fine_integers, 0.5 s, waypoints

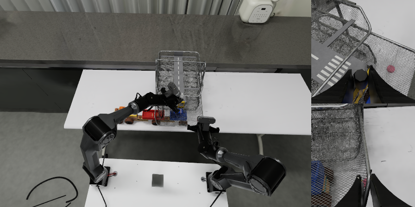R 282 -224 119, 89 -7 -45, -7 -100 2, 8. L 364 -98 187, 42 -72 -55, -87 -50 0, 17. Camera -130 -2 938, 52 3 -85, 5 -100 -1
28198,-22353,11860,26261,-771,16201,812,36449,-9767,18698,20872,-12143,11277,1666

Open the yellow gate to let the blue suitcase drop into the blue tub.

31053,-22570,12122,26342,-694,16131,324,36371,-9656,18325,20746,-12441,10932,0
